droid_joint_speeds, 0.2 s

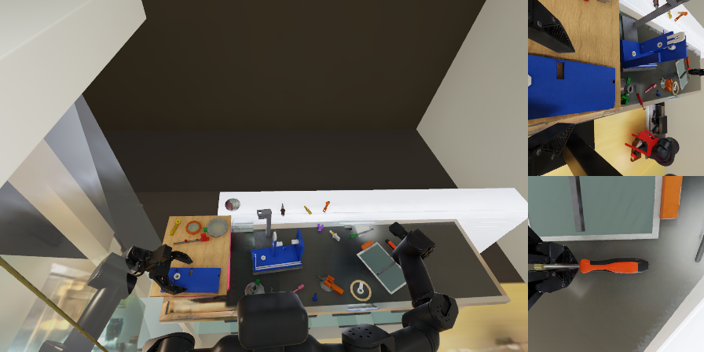R joints -41 -62 34 -65 15 53 64, 444 -690 22, 13 -27 -95, 45 -84 30, 5. L joints 16 69 19 -116 27 15 -82, 338 277 148, -2 -71 -71, -100 3 -1, 103. Camera -85 24 1179, 68 -4 -73, -3 -100 2

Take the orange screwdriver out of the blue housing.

[0.03, -0.10, -0.01, -0.20, 0.00, 0.13, 0.09, 0.83, 0.00, 0.00, 0.00, 0.00, 0.00, 0.00, 0.00, 0.00]
